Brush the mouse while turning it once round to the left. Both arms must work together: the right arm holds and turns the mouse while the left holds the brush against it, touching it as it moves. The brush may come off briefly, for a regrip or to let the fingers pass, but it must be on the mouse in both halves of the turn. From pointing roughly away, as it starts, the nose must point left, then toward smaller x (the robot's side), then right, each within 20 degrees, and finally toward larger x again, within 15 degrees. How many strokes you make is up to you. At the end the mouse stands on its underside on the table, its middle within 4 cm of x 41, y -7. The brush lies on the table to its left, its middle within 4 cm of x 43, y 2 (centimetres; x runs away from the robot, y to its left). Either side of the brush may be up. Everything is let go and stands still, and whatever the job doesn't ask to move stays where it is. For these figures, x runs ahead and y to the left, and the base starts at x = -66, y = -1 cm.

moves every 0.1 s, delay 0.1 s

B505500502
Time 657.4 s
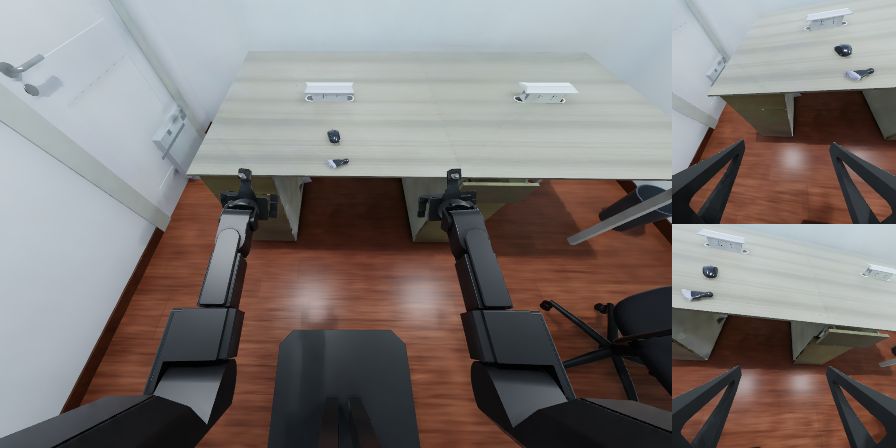C560 R576630350511553584599484497099e580607233 L438630351489553584599515503099e433608234

R501498501 L498499501 B510500501
R502498501 L498499501 B515500501
B519500500
B521499500
B521499500
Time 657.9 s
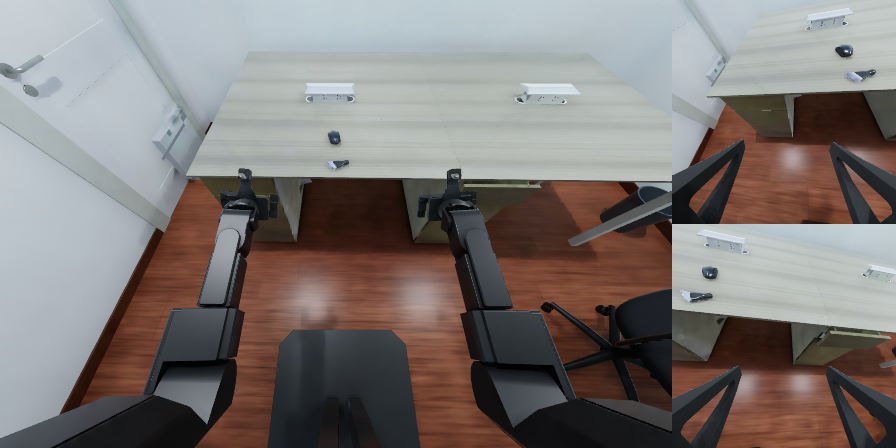C559 R576628352510553584599484498099e580605234 L438628353489553584599515503099e434605235

B521499500
B521499500
B521499500
B521499500
B521498501
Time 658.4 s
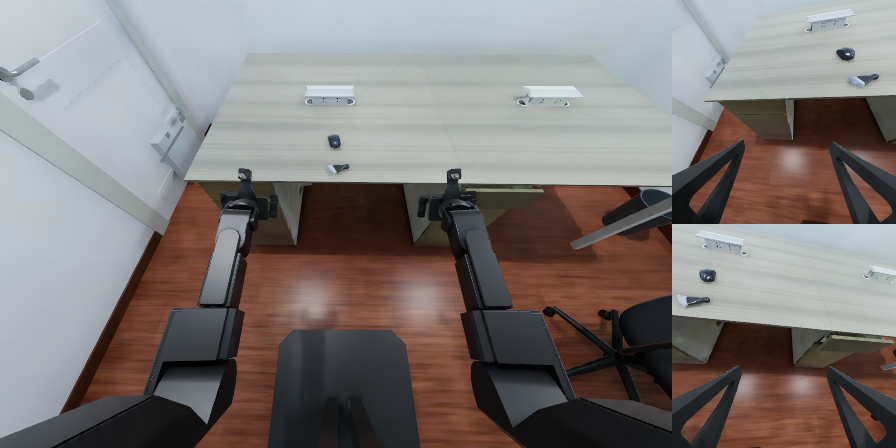C559 R576628350510553584599484498099e581606233 L438629351489553584599515503099e434606233

B521498500
B521498500
B521498500
B521499500
B521499500
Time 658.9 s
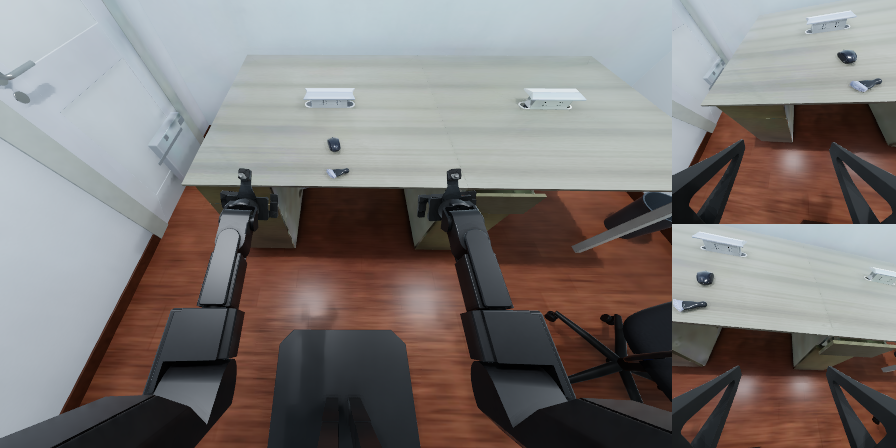C560 R580626349511553584599484497099e584603231 L442626350489553584599515503099e437603232

B521499500
B521498500
B521498500
B521498500
B521498500
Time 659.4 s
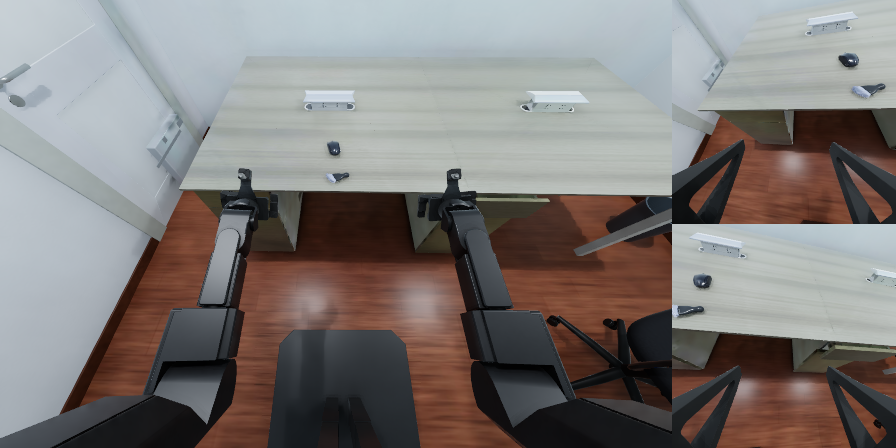C559 R574626358510553584599484499099e579604240 L436626357488553584599515504099e433604239

B521498500
B521499500
B521499500
B521499501
B520498501
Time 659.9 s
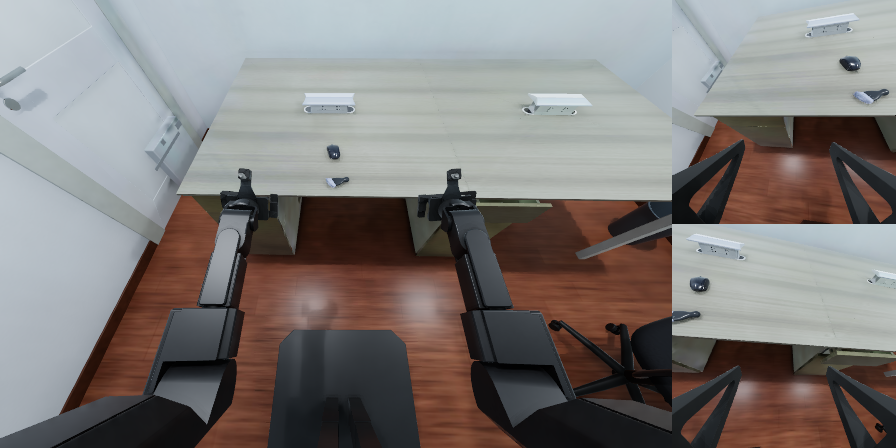C560 R576626351511553584599484497099e580604233 L438626352489553584599515503099e433604235

B520498500
B520498500
B521498500
B521499500
B521499500
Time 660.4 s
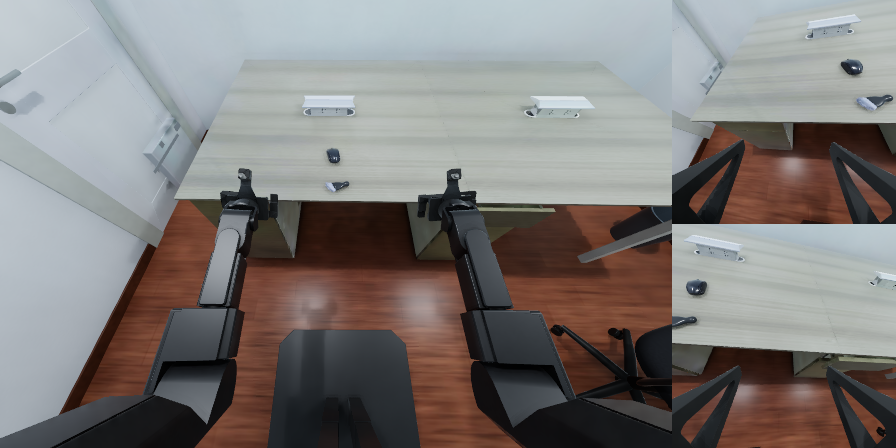C560 R572630346510553584599484498099e577607229 L434630347489553584599515504099e430608229

B521499500
B521498500
B521498500
B521498500
B521498500
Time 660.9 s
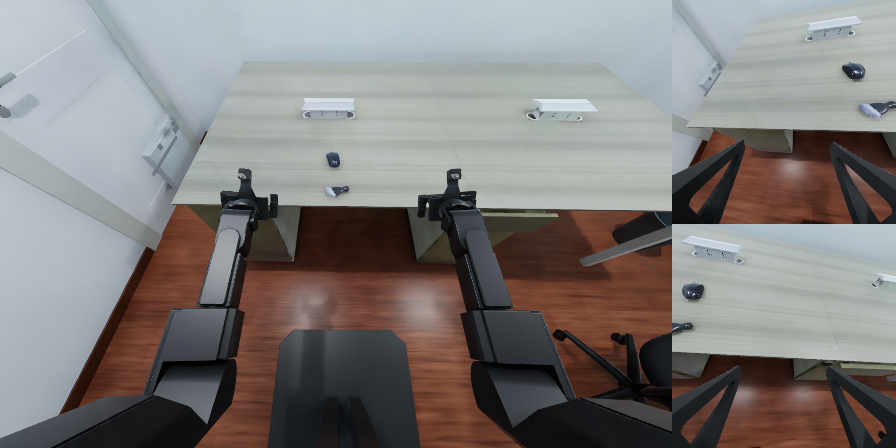C560 R580632355510553584599484498099e584609237 L442632355489553584599515503099e438609238

B521498500
B521499500
B521499500
B521499500
B521498500
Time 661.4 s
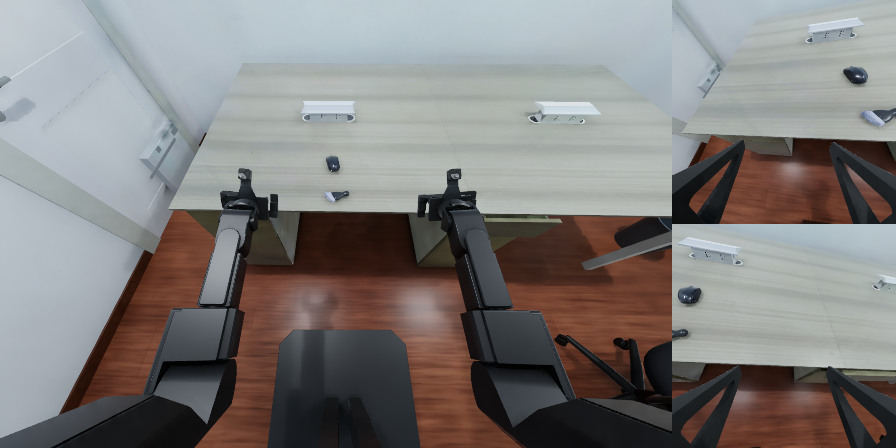C560 R577630354510553584599484498099e582608237 L439631355489553584599515503099e435608237

B521498500
B521498501
B521498500
B521499500
B521499500
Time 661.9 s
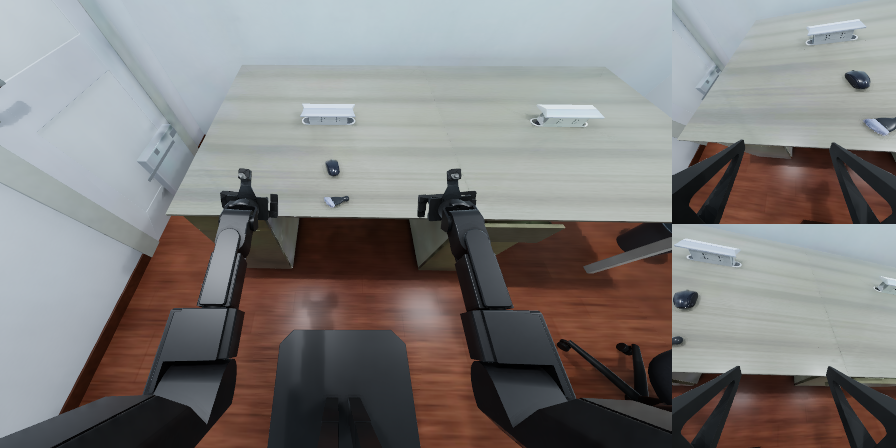C559 R578628350511553584599484497099e582606232 L440629351489553584599515503099e436606234

B521499500
B521498501
B521498500
B521498500
B521498500
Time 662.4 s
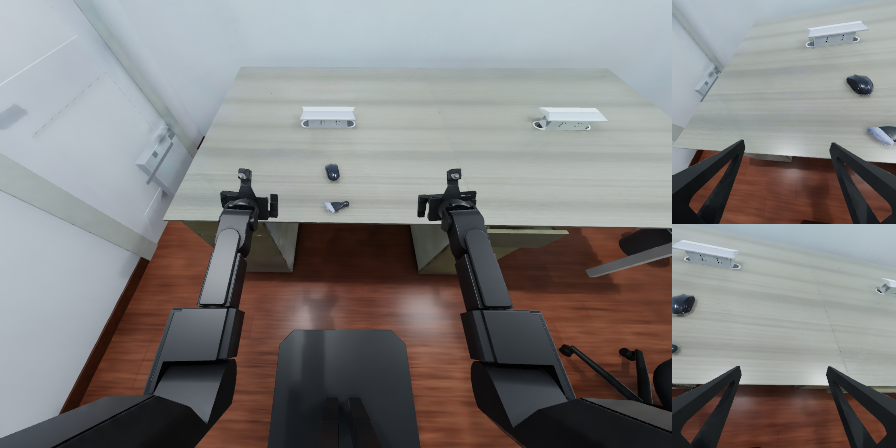C560 R575628350512553584599484496099e578606232 L437628352490553584599515502099e431606235

B521499500
B521499500
B521499500
B521498501
B521498501
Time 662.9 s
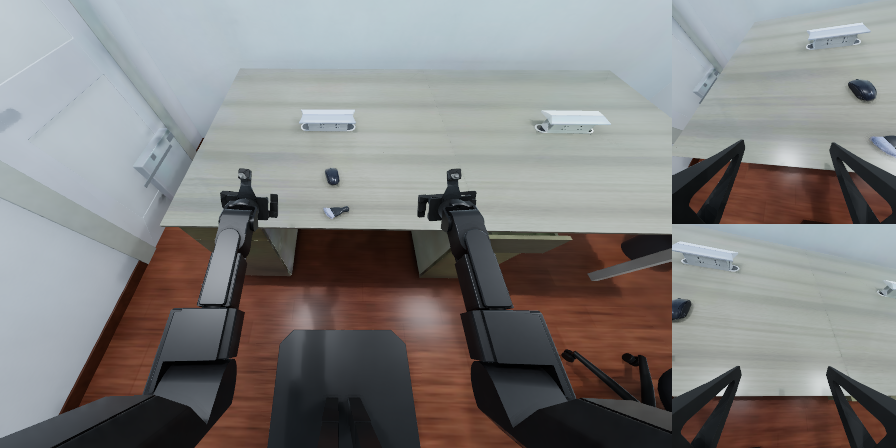C559 R577629352510553584599484498099e581607234 L439630353489553584599515503099e435607235

B521498500
B521498500
B521498500
B521498500
B521499500
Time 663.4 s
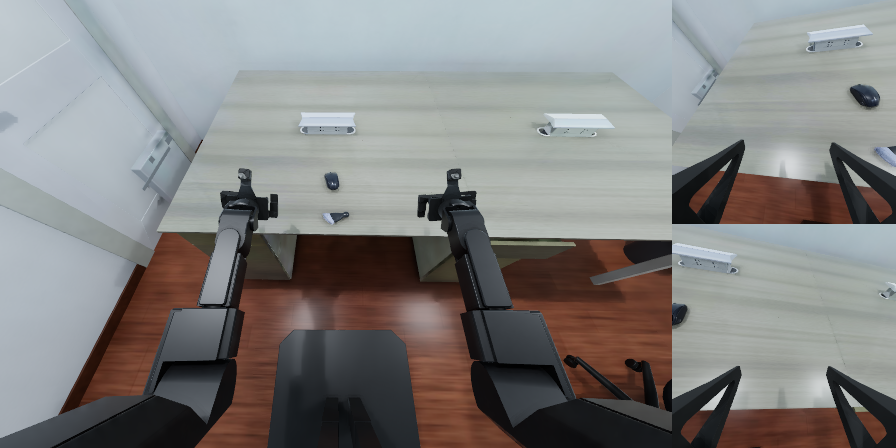C559 R578627350511553584599484497099e581605232 L440627352490553584599515503099e435605234

B521499500
B521499500
B521499500
B521498500
B521498500
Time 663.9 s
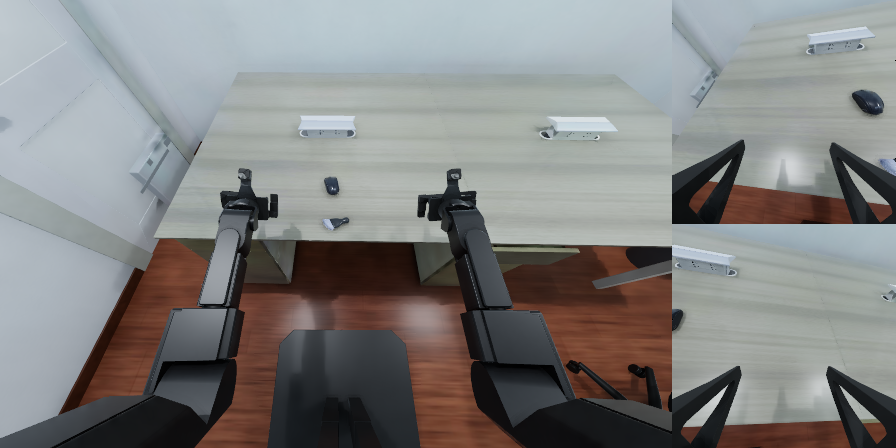C559 R582628349511553584599484497099e585605232 L444628351490553584599515503099e439606233

B521498500
B521498500
B521498500
B521498500
B520499500
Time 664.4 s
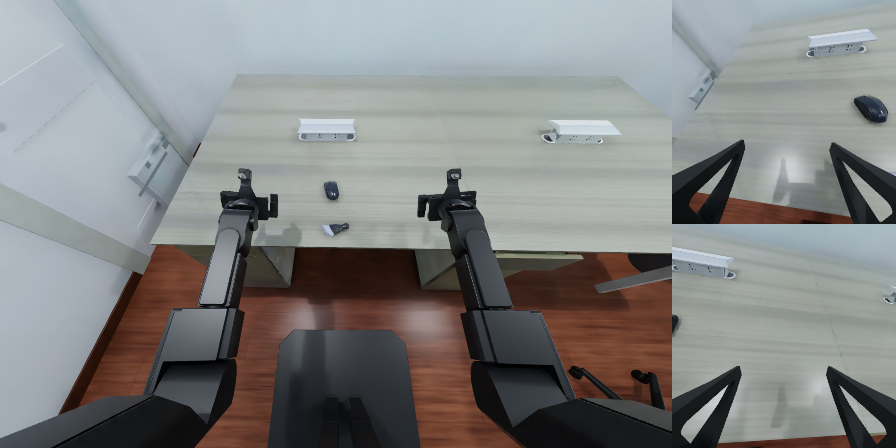C559 R576622352511553584599484497099e580599234 L438622353489553584599515503099e433600235

B520499500
B520499501
B521499500
B521498500
B521498500
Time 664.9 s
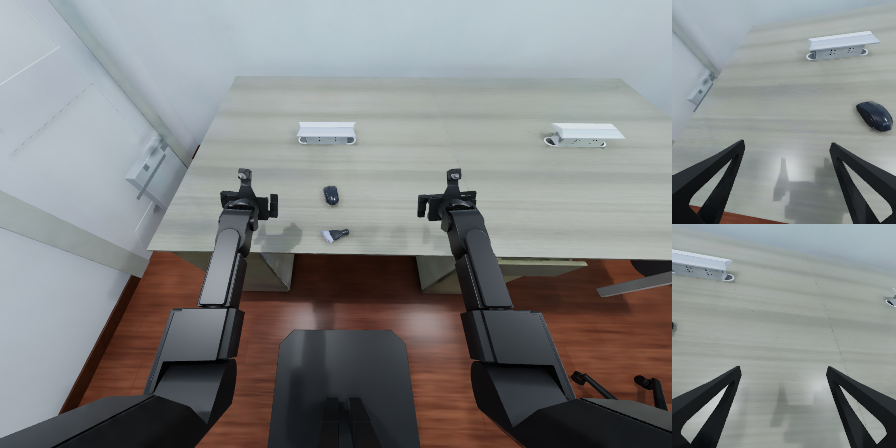C559 R577627350510553584599484498099e582605232 L439628350489553584599515503099e435605233

B521498500
B521498500
B521498501
B521498500
B521499500
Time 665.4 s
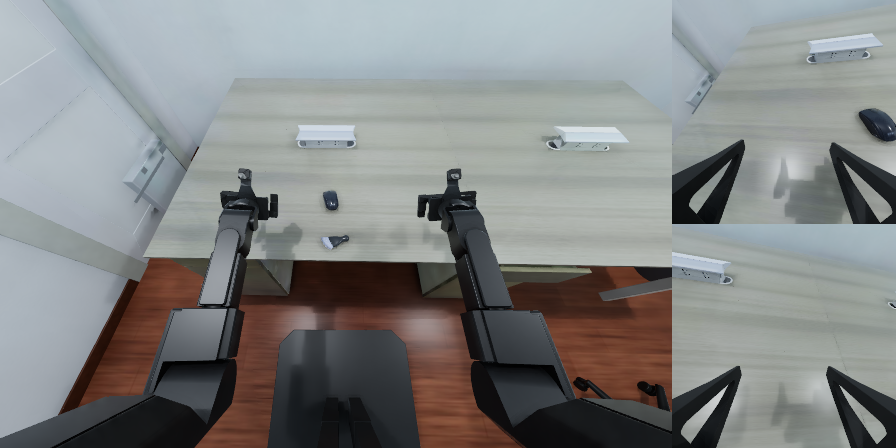C560 R580626345511553584599484497099e584603228 L442626347489553584599515503099e438604229

B521499500
B521499500
B521499500
B521498501
B521498501
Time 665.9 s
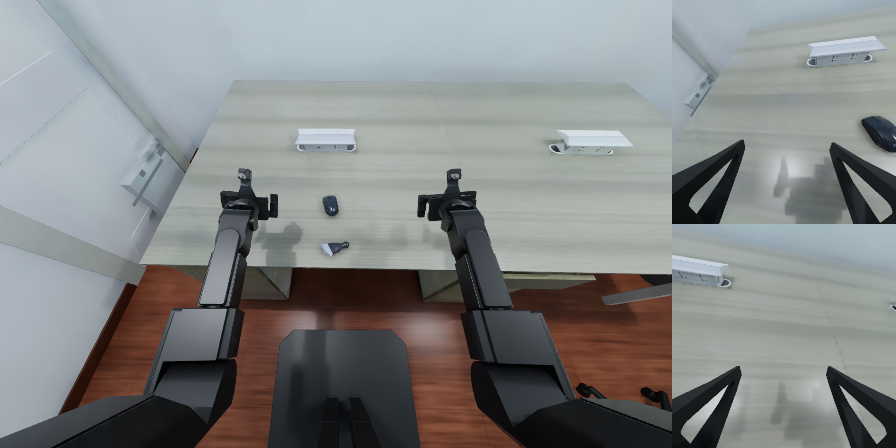C559 R576629348511553584599484497099e579607230 L438629350490553584599515502099e432607232

B521498500
B521498500
B521498500
B521498500
B521499500
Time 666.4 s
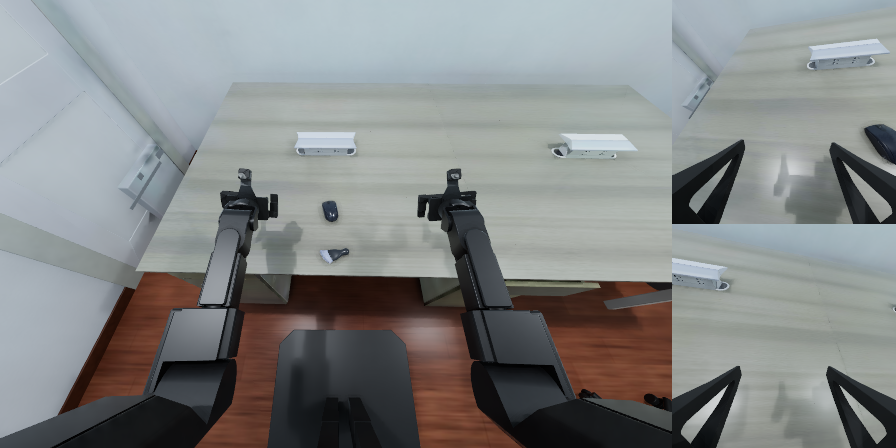C559 R576629352511553584599484497099e580606234 L438629353490553584599515503099e433607235

B521499500
B521499500
B521499500
B521498500
B521498500
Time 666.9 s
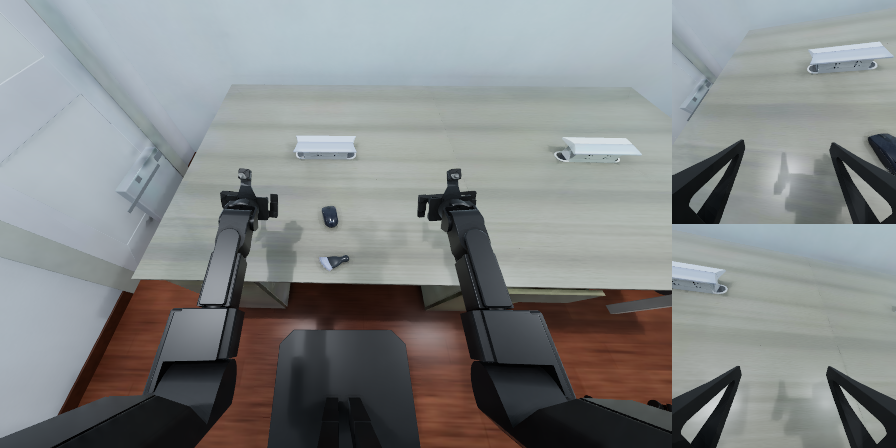C559 R580623351510553584599484498099e585601234 L442624352489553584599515503099e438601234

B521498501
B521498500
B521498500
B521499500
B521499500
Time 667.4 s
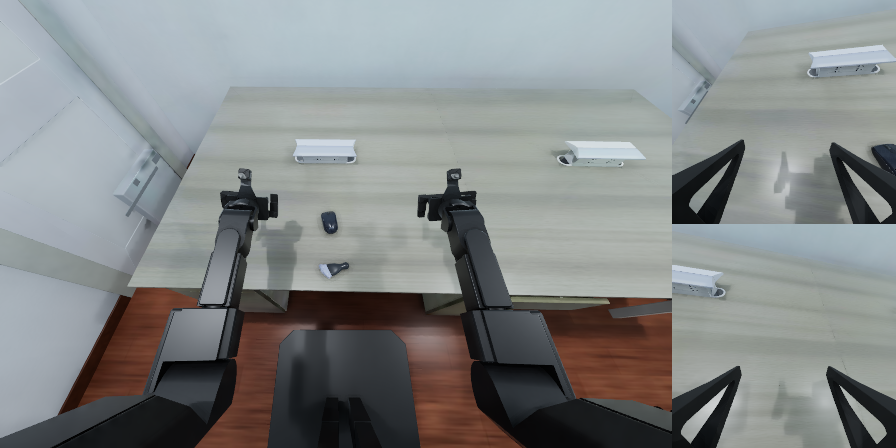C560 R576628351510553584599484498099e580605233 L438628352489553584599515503099e434605234

B521499500
B521498500
B521498501
B521498500
B521498500
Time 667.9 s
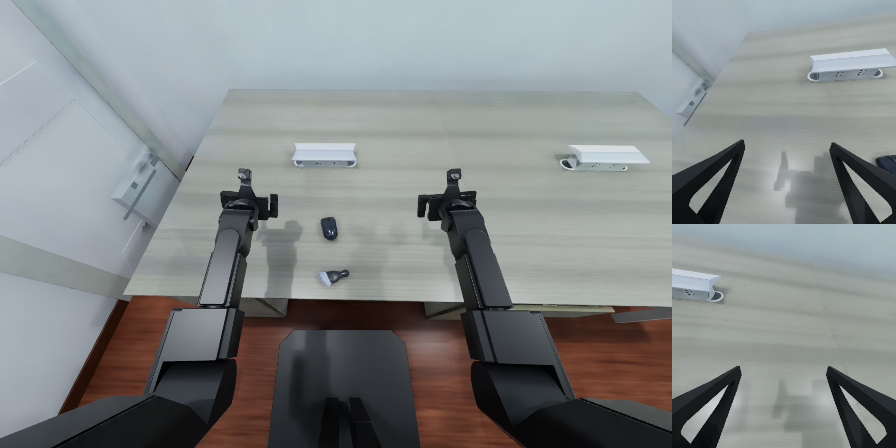C559 R577628353511553584599484497099e581606235 L439628354490553584599515503099e434606236

B521499500
B521499500
B521499500
B516499500
B511499501
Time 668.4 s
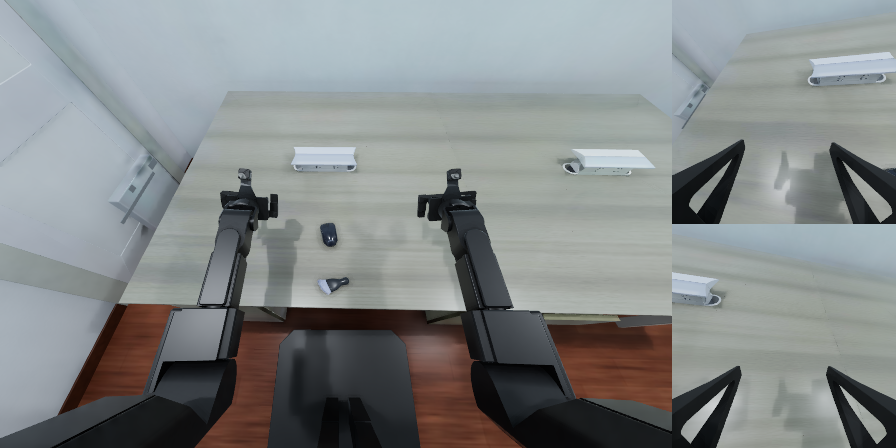C560 R577630353510553584599484498099e582607235 L439630354489553584599515503099e435608236

B506499501
hold
hold
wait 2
L506502499498502500500e500500500
L522508497494507500500e499500502
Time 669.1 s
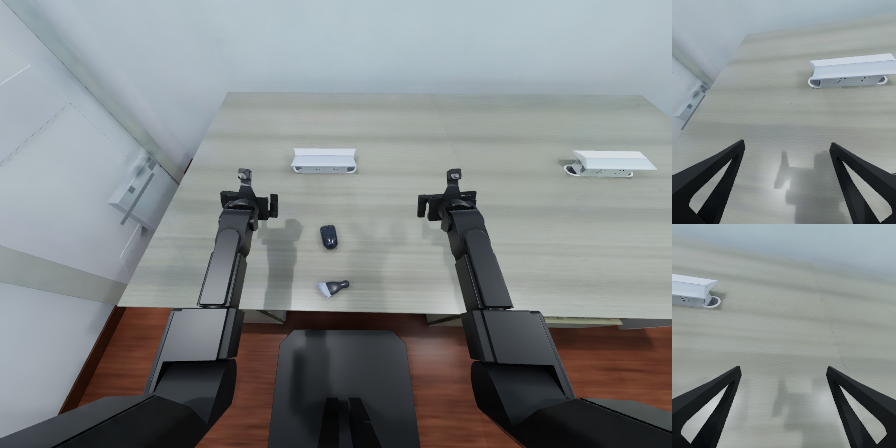C560 R576627347511553584599484497099e580605230 L438628349490553584599515502099e433605231

L544515493490513500500e498499505
L565521486485520500500e498498508
L576525475480525502500e497498511
L578527464478529505500e496497513
L577527452477532508500e496497513
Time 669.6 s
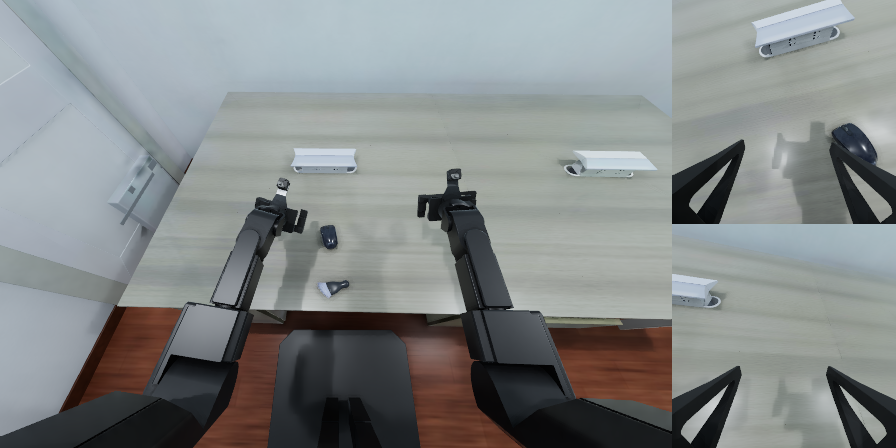C560 R576627347511553584599484497099e580605230 L465639339512575565594512469099e433605234

L569526441477533511500e496497514
L558523433478534513500e496497513
L543520431480534515500e497497512
L529516435483531516500e498497512
L518511443486528516500e498497511
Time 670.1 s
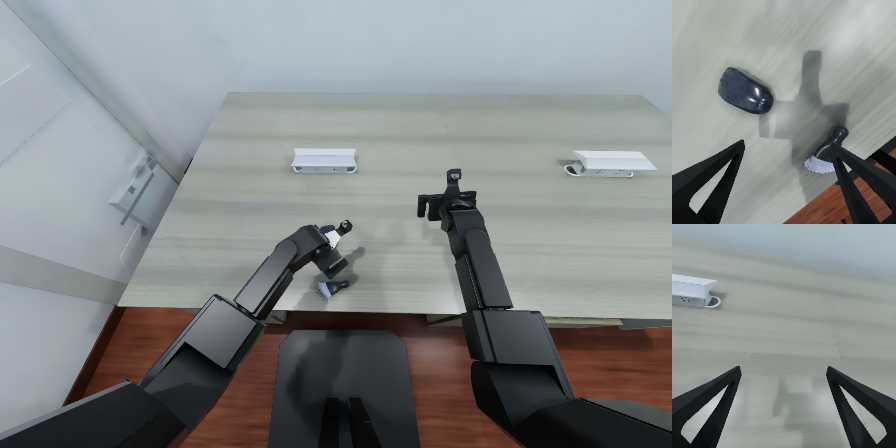C560 R576627347511553584599484497099e580605230 L494653306516597518558505419099e432604240

L510507453490524514500e499497510
L504504466493518510500e498498507
L500502480496511506500e498498504
L499500494499505503500e498499503
hold
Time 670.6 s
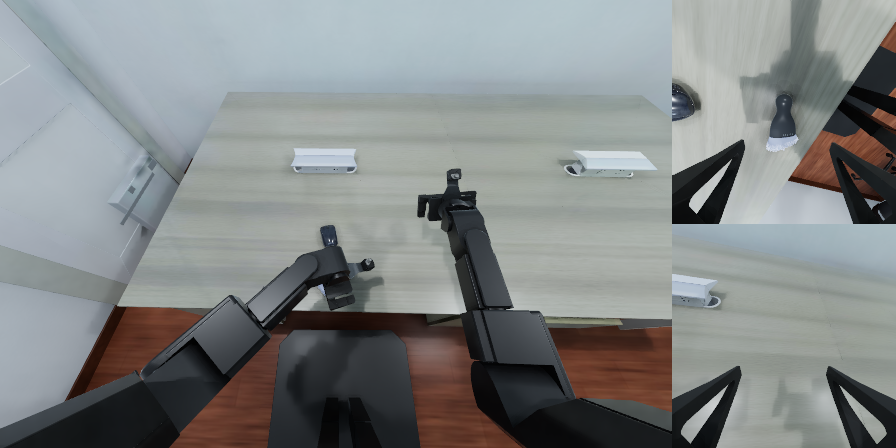C560 R576627347511553584599484497099e580605230 L497656287500600499530499404099e432603243

L499498502
hold
hold
hold
hold
hold
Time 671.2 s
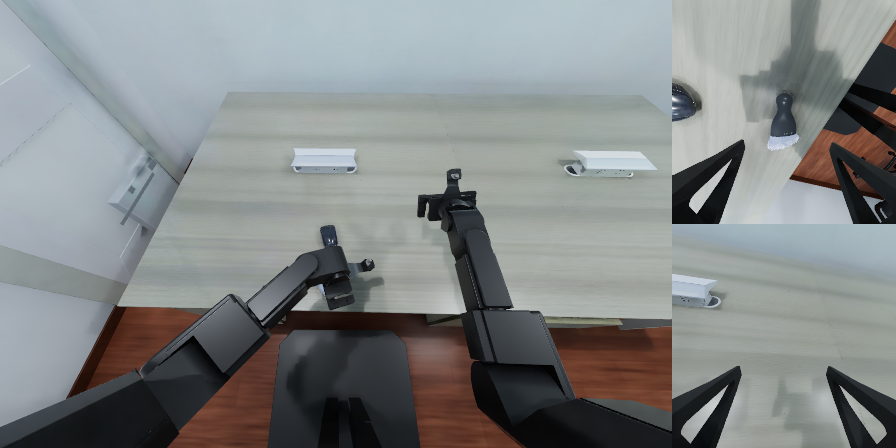C560 R576627347511553584599484497099e580605230 L497656288499600500529500404099e432603244

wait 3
L499505501501500500460
L498510502501500499460
L495519501500501500466
L492527501499501502486
L492531500499500503500
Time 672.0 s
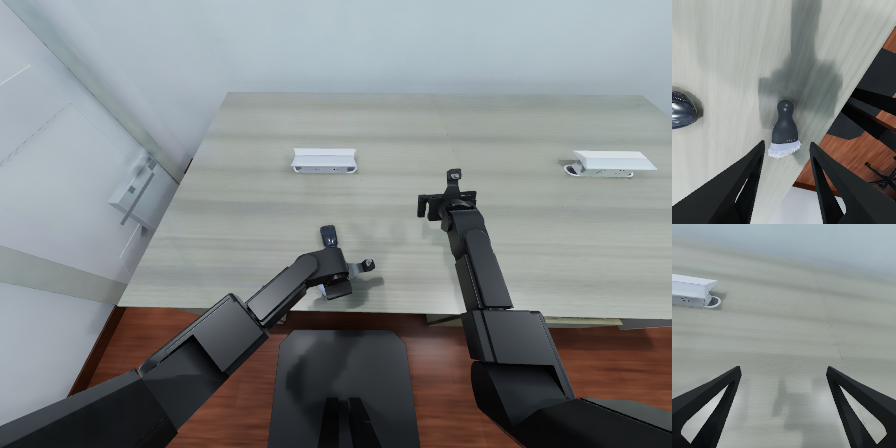C560 R576627347511553584599484497099e580605230 L498659289503600502527501404051e431602244

L494530499499499503500e501498509
L497523497498499502500e501498508
L495517498
L495510499
L496507498
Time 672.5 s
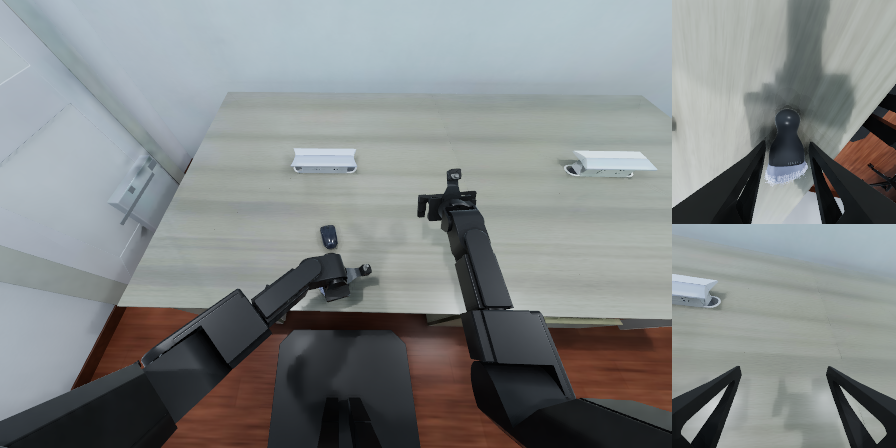C560 R576627347511553584599484497099e580605230 L497668289502600501527501404050e432602247

L497504499
L498504499
L497504499
L498504499
L499503499
L499502499
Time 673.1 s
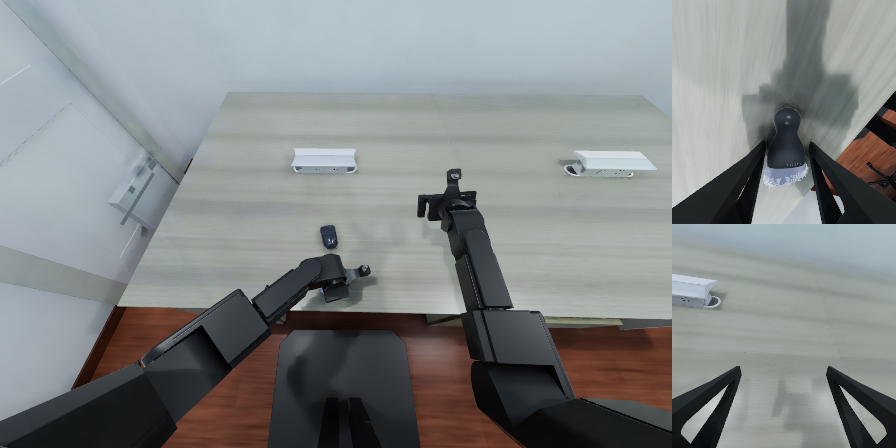C560 R576627347511553584599484497099e580605230 L497669288501600501527500404050e432602247

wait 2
L499498499
L499495499
L499493500
L499491500
L500496500
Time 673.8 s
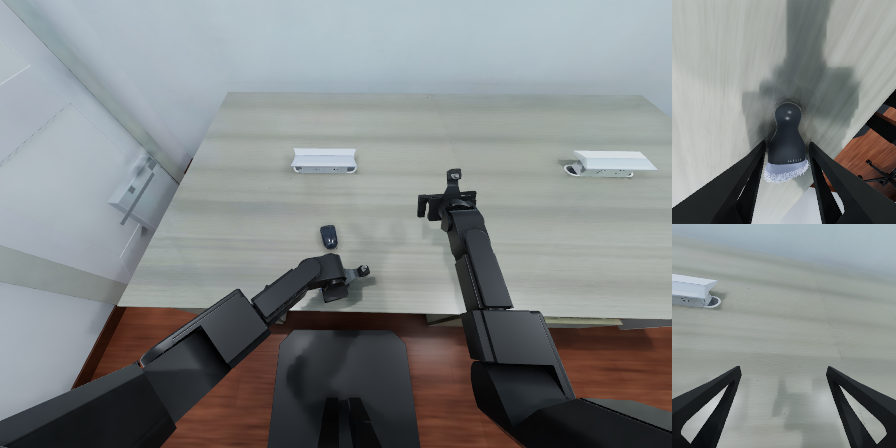C560 R576627347511553584599484497099e580605230 L495668288499600500527500404050e431602247

L501501500
L500503499
L500503499
L500503499499499500460
L499502499500499500460
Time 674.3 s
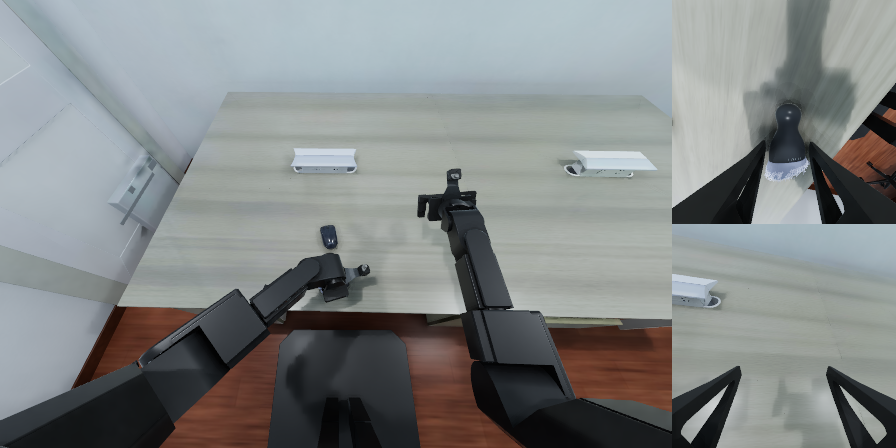C560 R576627347511553584599484497099e580605230 L496668288501600501527500404045e431601247

L500501499500499500461
L500501499500500500461e499499503
L501501498499500500461e499499503
hold
hold
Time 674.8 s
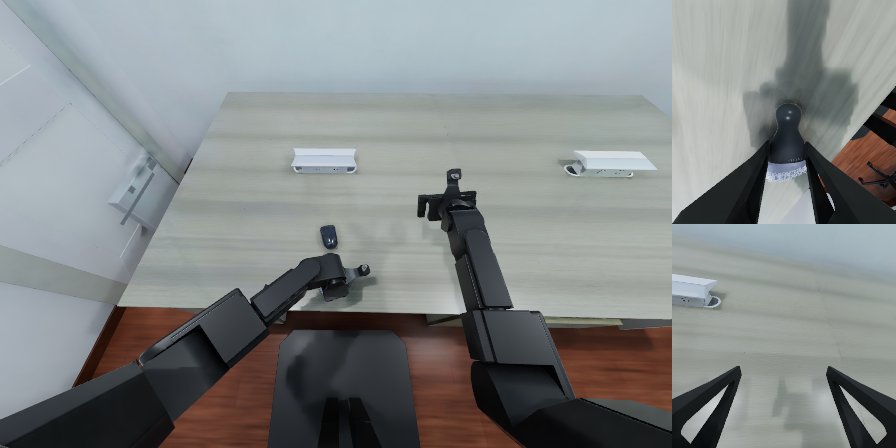C560 R576627347511553584599484497099e580605230 L496668289501600501527501404040e431601247

L499497500
L499493500
L498486501501501500490
L499481502501503499490
L497481505501511498490
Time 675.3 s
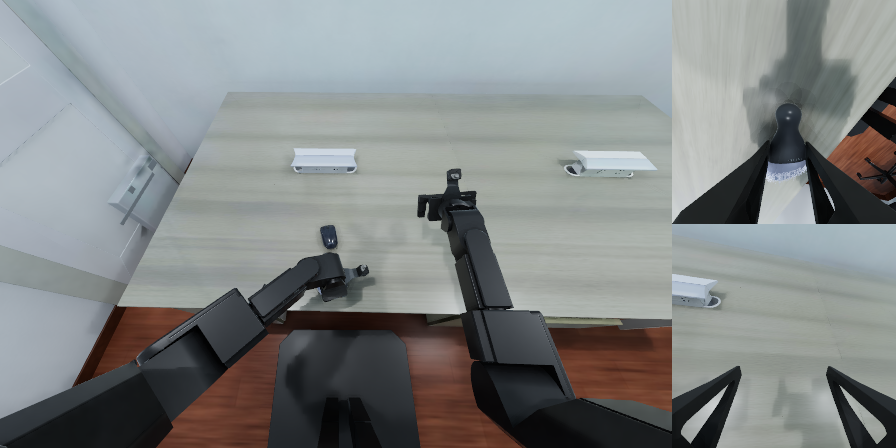C560 R576627347511553584599484497099e580605230 L494666288498600499526500404040e429600249

L492483510502518498490
L480488517503529499490e474474538
L474492518502537499490e473468546
L465496520502544502490
L463499521502547502490
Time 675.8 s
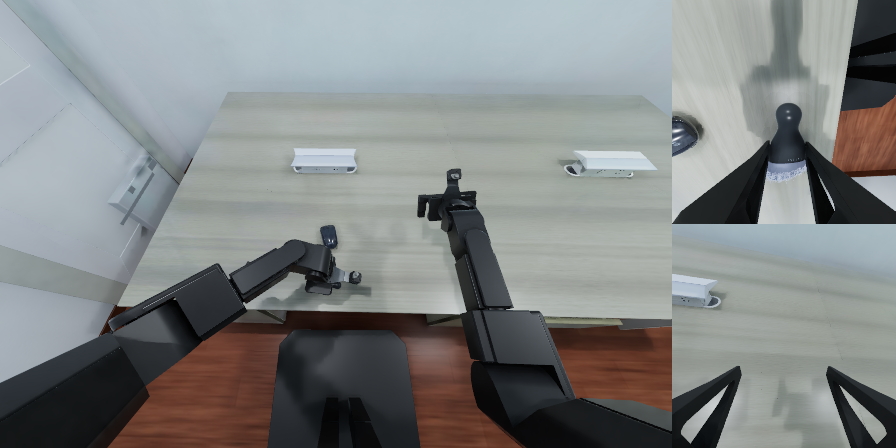C560 R576627347511553584599484497099e580605230 L487661291503600500477500403040e420590262

L463500518501548502490
L462498518501548502490
L464496516500549502490
L467494513500551501490
L468495510500551501490
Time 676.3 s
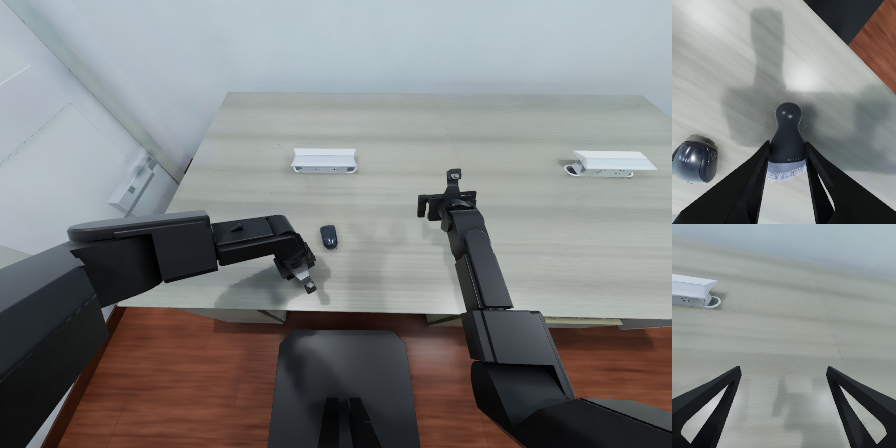C560 R576627347511553584599484497099e580605230 L470662301502600500415501447040e415569284

L464498506499550503490
L466501503499542503490
L469502503499535502490e496482506
L477506504500525502490e492496497
L480510502499514502490
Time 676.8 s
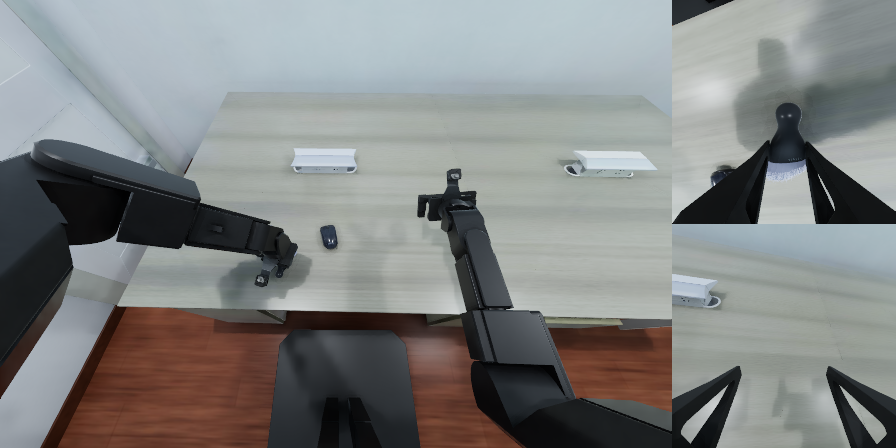C560 R576627347511553584599484497099e580605230 L456661308501600500405501532040e417549297

L491513499499508501490
L495515496e497516492
L501512497e494518488
L506512490498498498490
L500507492498499499514
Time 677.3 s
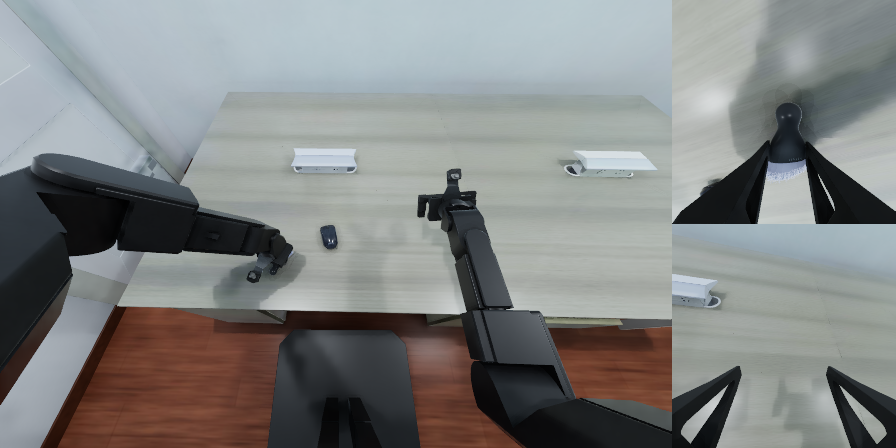C560 R576627347511553584599484497099e580605230 L452665310499600501409499541040e415552295

L499503496499499499511
L500503496499499499510
L501503495
L502503495
L501503495
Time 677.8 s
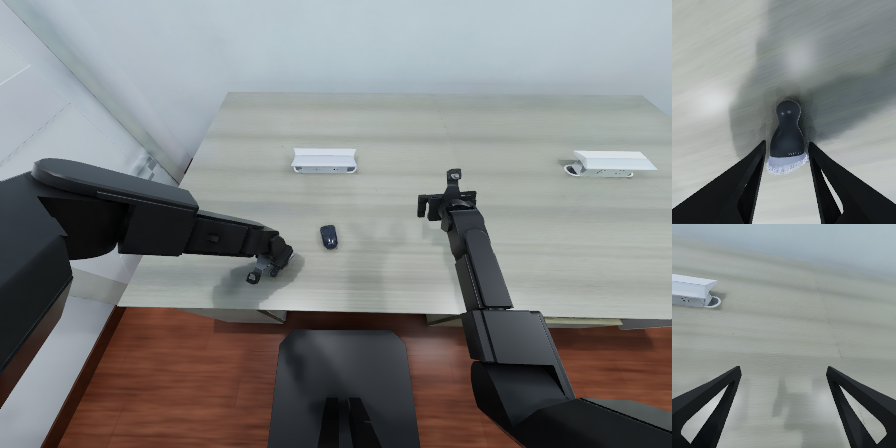C560 R576627347511553584599484497099e580605230 L452666309500600500409500541049e414553294

L501503495
L500497497
L500492499
L501481501e483495492
L504471501e479490492
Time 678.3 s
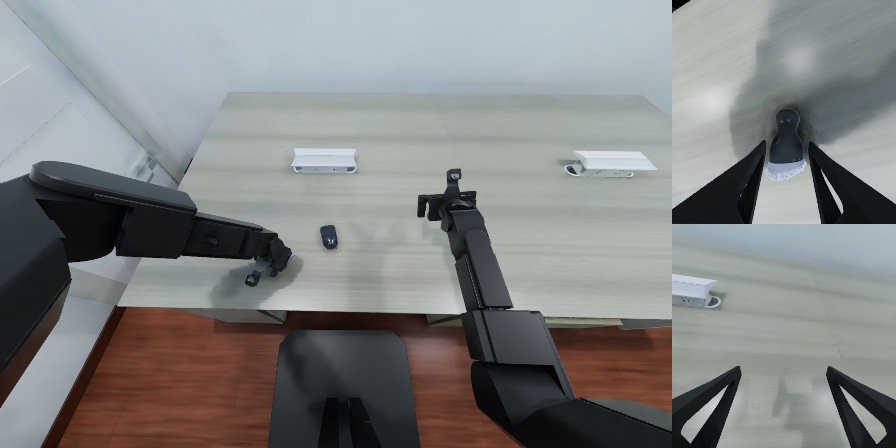C560 R576627347511553584599484497099e580605230 L450666308498600499409499541049e413553293

L508470500499494498500
L507475494496491499500
L510481502496483499500
L506486505494475500500
L504494501490466500500
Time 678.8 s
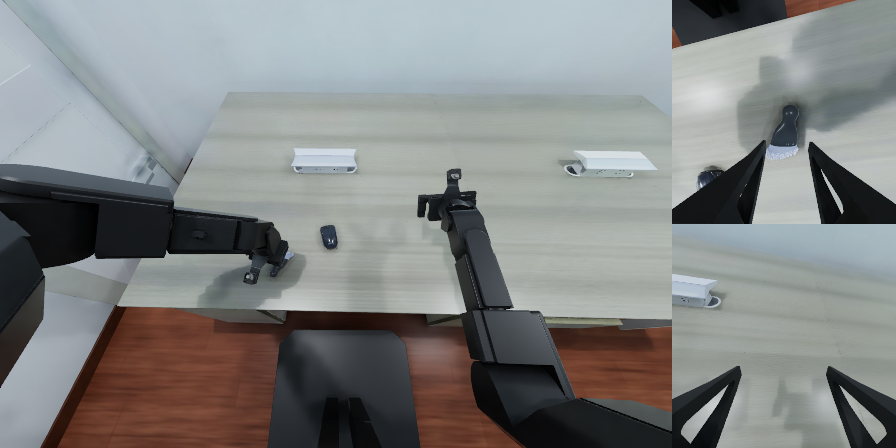C560 R576627347511553584599484497099e580605230 L451656306498600492402500519049e407551290

L502500496487459499500
L500504494486456497500
L499503497487455495500
L497502500489454492500
L493502499490453491500
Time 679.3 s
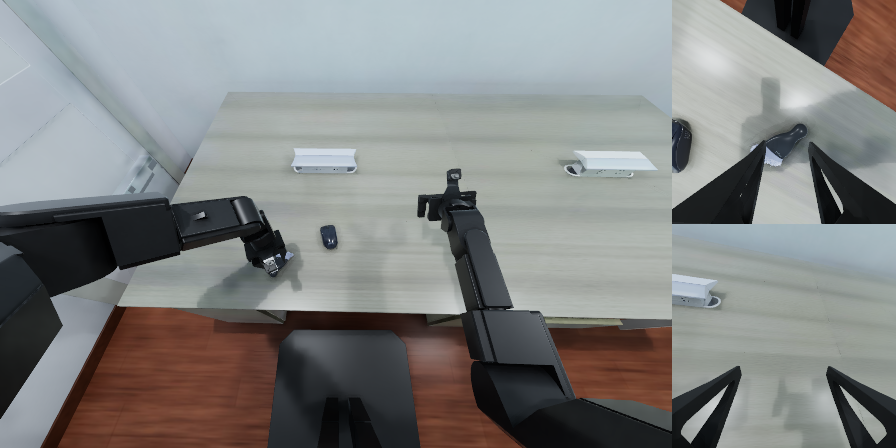C560 R576627347511553584599484497099e580605230 L453655303519594472415501447049e403559281

L491503497490453490500
L493503497492454488500
L494502497495454486500
L492502495496454486500
L491503493499454486500
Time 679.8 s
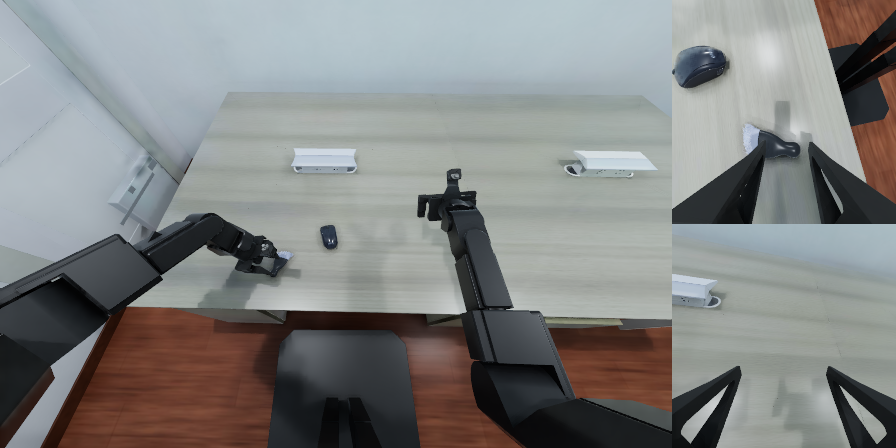C560 R576627347511553584599484497099e580605230 L452655301557582491483501401049e393572256

L493503493502454485500e489515430
L496501489504456485500e496514429
L498499488506459487500
L504495492509459487500
L514495492511462487500
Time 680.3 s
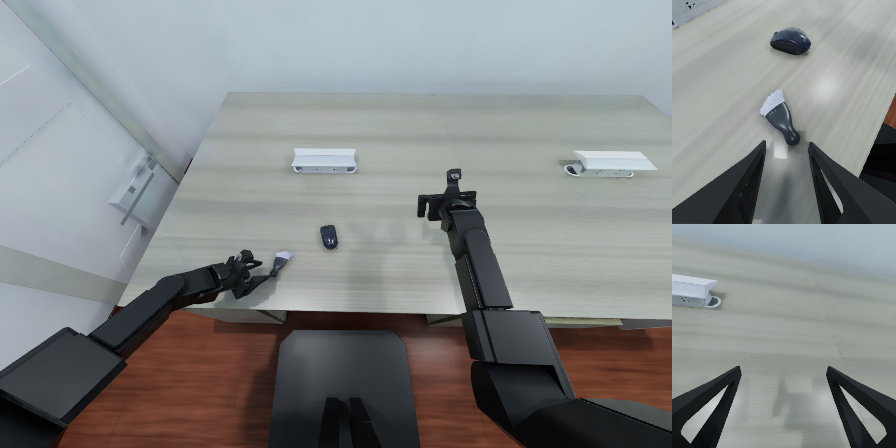C560 R576627347511553584599484497099e580605230 L444658300557566549564503423049e390580222

L518493494510470488500
L513493496508476491500
L507492502506485495500
L506493503504492497500
L507494503503497498500
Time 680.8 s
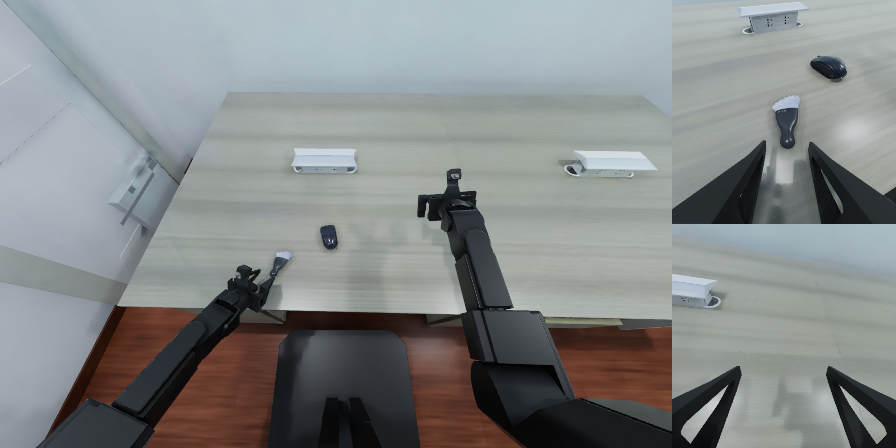C560 R576627347511553584599484497099e580605230 L446657297535552578591501458049e403589201

L507494502
L507496501
L506496502
L506496502
L505496502
L504498501
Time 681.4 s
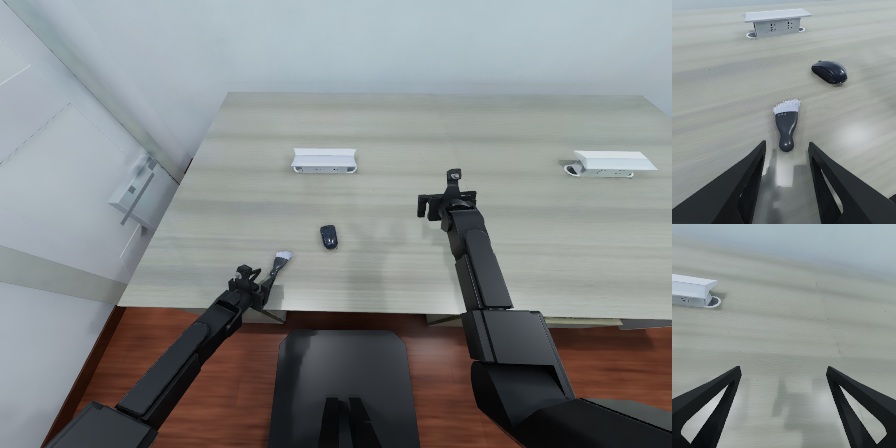C560 R576627347511553584599484497099e580605230 L447656297534550579592500460049e404590200

hold
hold
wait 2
R494503501499500501500e499500502
R478509503496499503500e495500508
R455517506492497507500e491500517
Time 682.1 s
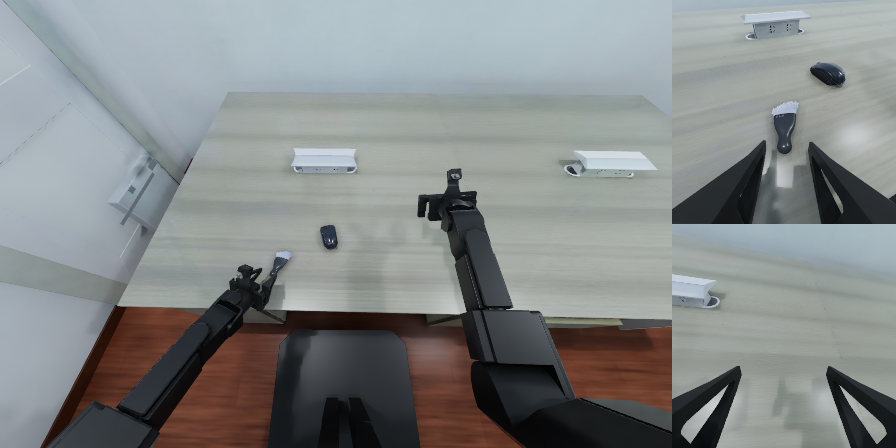C560 R575628347511554583599485497099e579605231 L448656298535550579592500460049e404590200

R430524509489495510500e484500527
R411528507486493511500e478499534
R400531500482491510500e475497538
R397532491480490507500e473494540
R398529483479490504500e471492542
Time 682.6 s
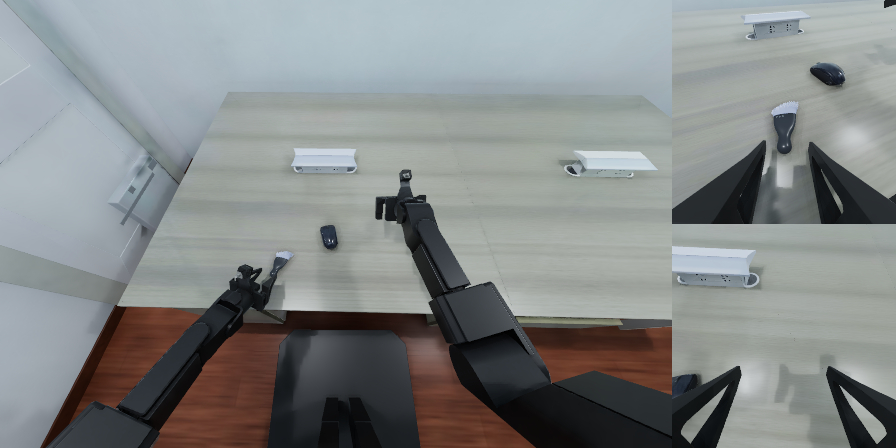C560 R540640348496573568600501505099e572604244 L448656298535550579592500460049e404590200

R405526475478490501500e469489541
R417522471479490498500e469487539
R433518470482492495500e471485536
R449515471485493493500e474485531
R463512475487494493500e477487525
